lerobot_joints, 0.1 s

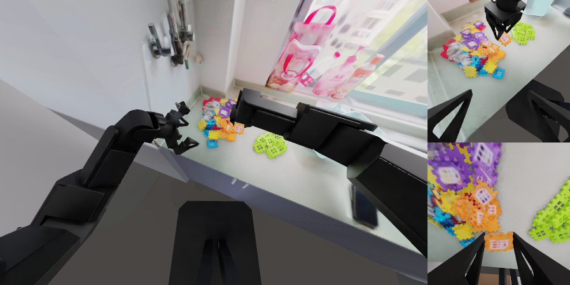R joints -54 19 75 -90 -59 -83 80, 575 -99 91, 14 -1 -99, -28 -96 -3, 47. L joints 13 -30 -19 115 50 -29 -72, 470 108 163, 34 -63 -70, -89 -47 -1, 99. Torso joints 17. Base. Camera 218 23 531, 51 0 -86, 1 -100 1
{"right_j1.pos": -54.4, "right_j2.pos": 19.1, "right_j3.pos": 75.3, "right_j4.pos": -90.1, "right_j5.pos": -58.8, "right_j6.pos": -82.6, "right_j7.pos": 80.1, "right_grip.pos": 47, "left_j1.pos": 13.5, "left_j2.pos": -30.2, "left_j3.pos": -19.2, "left_j4.pos": 114.7, "left_j5.pos": 49.6, "left_j6.pos": -28.8, "left_j7.pos": -71.6, "left_grip.pos": 99, "t1.pos": 16.9, "forward.pos": 0.0, "left.pos": 0.0, "turn_left.pos": 0.0}

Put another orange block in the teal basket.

{"right_j1.pos": -55.5, "right_j2.pos": 28.8, "right_j3.pos": 75.4, "right_j4.pos": -96.6, "right_j5.pos": -66.7, "right_j6.pos": -76.9, "right_j7.pos": 75.1, "right_grip.pos": 43, "left_j1.pos": 13.5, "left_j2.pos": -30.2, "left_j3.pos": -19.2, "left_j4.pos": 114.7, "left_j5.pos": 49.6, "left_j6.pos": -28.8, "left_j7.pos": -71.6, "left_grip.pos": 99, "t1.pos": 16.9, "forward.pos": 0.0, "left.pos": 0.0, "turn_left.pos": 0.0}
